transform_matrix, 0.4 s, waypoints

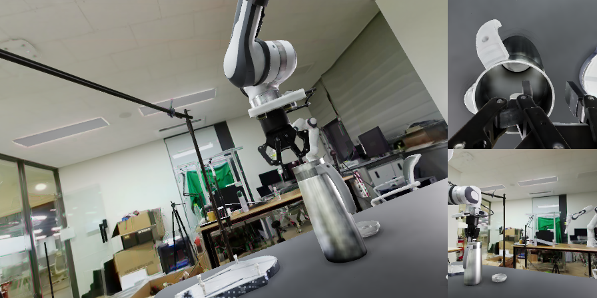R 591 218 221, -2 0 -100, 18 98 0, 43. Camera 18 389 207, 98 -3 22, 4 -95 -32
matrix: -0.984 0.175 -0.023 0.591 0.175 0.985 0.000 0.218 0.023 -0.004 -1.000 0.221; gripper: 0.043

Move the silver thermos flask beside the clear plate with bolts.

matrix: -0.985 0.171 0.000 0.593 0.171 0.985 0.005 0.221 0.001 0.005 -1.000 0.214; gripper: 0.000
